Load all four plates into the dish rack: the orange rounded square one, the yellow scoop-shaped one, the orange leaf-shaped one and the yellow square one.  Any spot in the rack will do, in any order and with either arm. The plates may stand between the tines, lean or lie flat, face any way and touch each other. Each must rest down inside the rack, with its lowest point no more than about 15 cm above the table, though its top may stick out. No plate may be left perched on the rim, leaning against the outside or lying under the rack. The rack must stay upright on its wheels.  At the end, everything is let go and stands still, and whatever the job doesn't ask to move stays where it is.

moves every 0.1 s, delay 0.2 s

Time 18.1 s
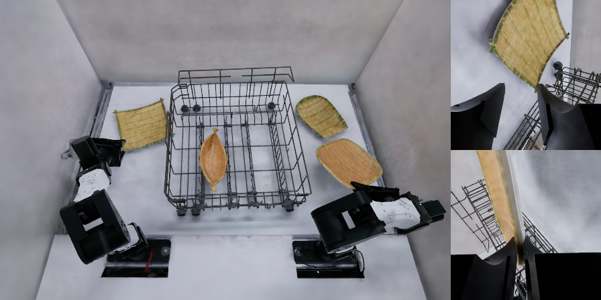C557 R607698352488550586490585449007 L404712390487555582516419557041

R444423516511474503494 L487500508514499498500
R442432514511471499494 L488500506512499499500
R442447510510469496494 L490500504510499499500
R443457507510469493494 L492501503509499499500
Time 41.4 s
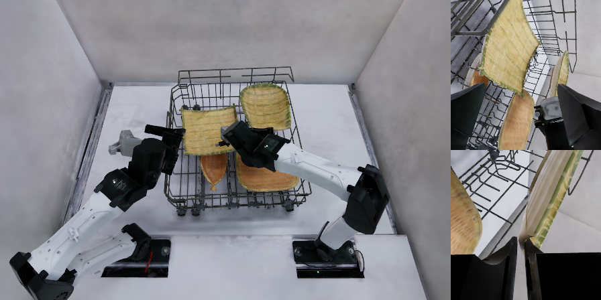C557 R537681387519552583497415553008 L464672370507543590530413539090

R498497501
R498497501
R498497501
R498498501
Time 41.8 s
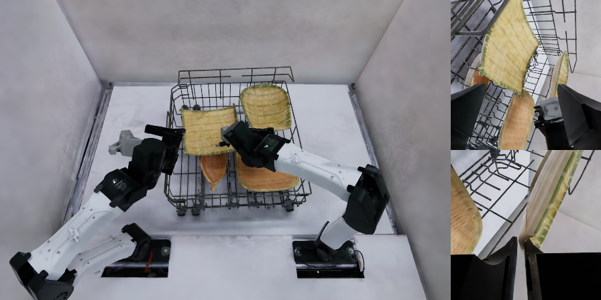C557 R537681387519552583497416554008 L464672370507543590530413539090

hold
hold
hold
hold
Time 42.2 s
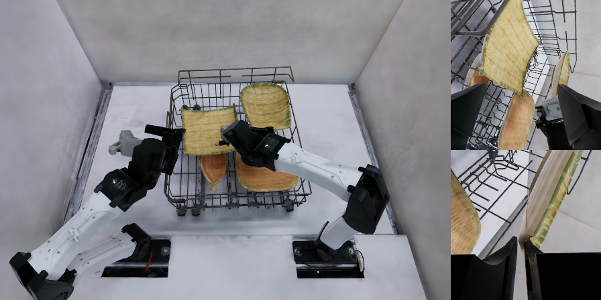C557 R537680388518552583498415553008 L464672370507543590530413539090

hold
R499504500498500502493
R499507500496501503493
R498511501494501506493
R498514503493502508493
R498524506492503509493
R499531509491504509493
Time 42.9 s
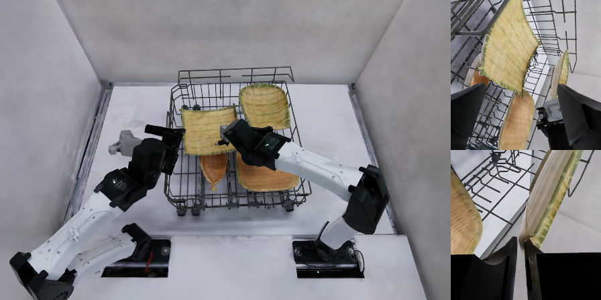C557 R535680387516554582500416555008 L464672370507543590530413539090

R500537509492505507493
R499542507493504504493
R498541504495503502493
R500540503496502501493
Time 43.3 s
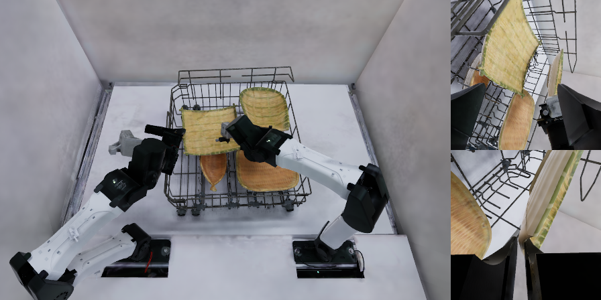C557 R536684389513560579508420559008 L464672370507543590530413539090

R503538501496502499493
R503535501496502499493
R503532501496502499514
R503530501496502499514
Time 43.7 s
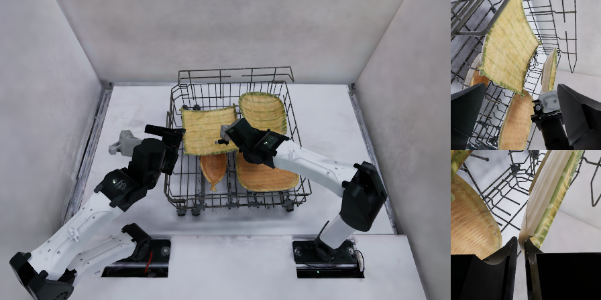C557 R535689389513561578509421561008 L464672370507543590530413539090

R503530500496502498525
R505534498495502497514
R509532490493503494509
R512529483492504493500
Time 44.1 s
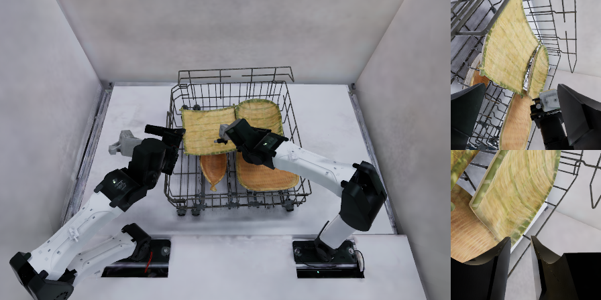C557 R533689390510560580512420558032 L464672370507543590530413539090

R512519474491504492500
R512511467490503491500
R509493466491501491540
R507474469493501493540
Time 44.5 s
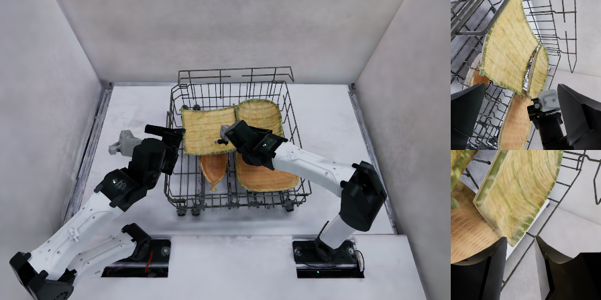C557 R535691387513561578512421559033 L464672370507543590530413539090

R506465477495502496540
R507467481496502496520
R509481484495502495516
R509491486494501493506
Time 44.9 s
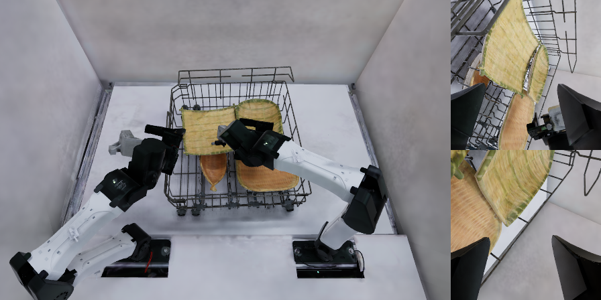C557 R532676381512561579513421560085 L464672370507543590530413539090

R507498488494501493500
R505499491494501495500
R504506493495501495500
R503512494494501494500
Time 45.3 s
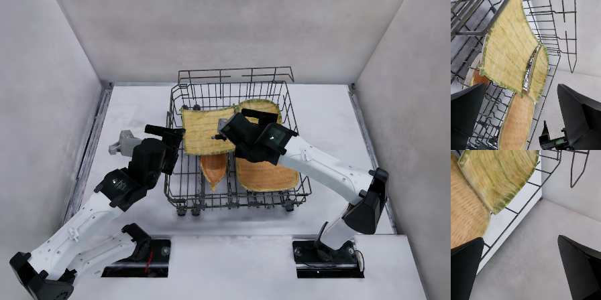C557 R533669379512561579513421559091 L464672370507543590530413539090

R503518495494501493500
R503518495494501493500
R501518496494501494500
R501517496495500494500
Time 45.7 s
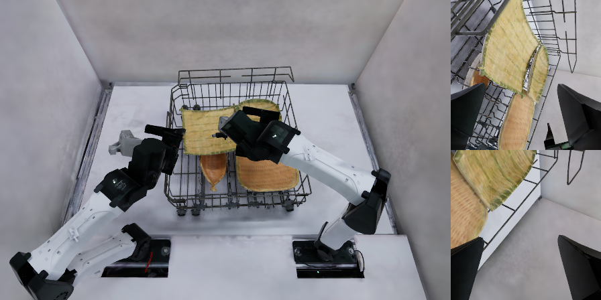C557 R534667378512561579514421559091 L464672370507543590530413539090

R500516497495500495500
R500514498496500496500
R500512499497500497500
R501509499498500498500
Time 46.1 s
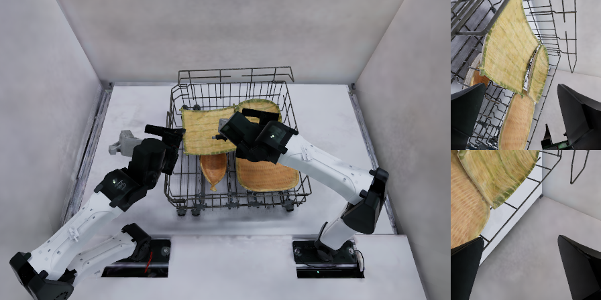C557 R534669378514562577512422561091 L464672370507543590530413539090

R501506499
R501505499
R500503499
hold
